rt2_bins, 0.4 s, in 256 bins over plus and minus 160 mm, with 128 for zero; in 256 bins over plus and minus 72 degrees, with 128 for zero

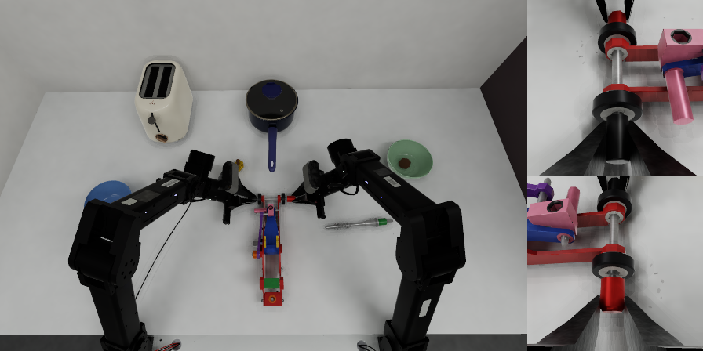R 371 -85 23, -9 73 -68, 99 -1 -14, 17. L 371 39 20, 0 -84 -55, -100 0 0, 13. Camera 56 -1 805, 44 1 -90, 0 -100 -1

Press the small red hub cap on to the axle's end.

0 129 135 129 127 130 127 255 128 128 128 128 128 128 255
